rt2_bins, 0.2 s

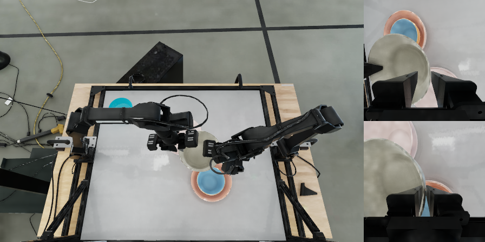R -34 -143 167, 21 32 -92, -2 -94 -33, 4. L -41 14 215, -20 -32 -92, 4 94 -34, 22. Camera -284 -2 1008, 42 0 -91, 0 -100 -1

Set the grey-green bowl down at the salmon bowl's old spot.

0 128 128 128 128 128 128 255 128 128 130 129 128 129 189
